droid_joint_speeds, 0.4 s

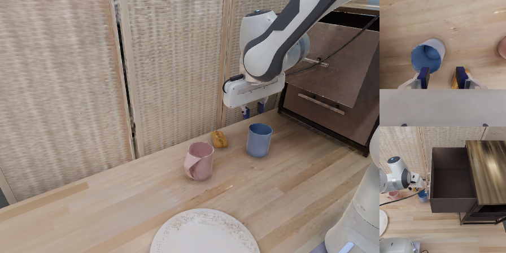R joints 4 -7 -9 -152 -15 145 61, 414 -41 186, 0 -13 -99, 14 98 -13, 43. Camera -80 513 567, 72 -46 -52, -53 -85 0

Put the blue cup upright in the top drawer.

[0.00, 0.05, -0.09, 0.01, 0.39, 0.06, -0.40, 0.46]
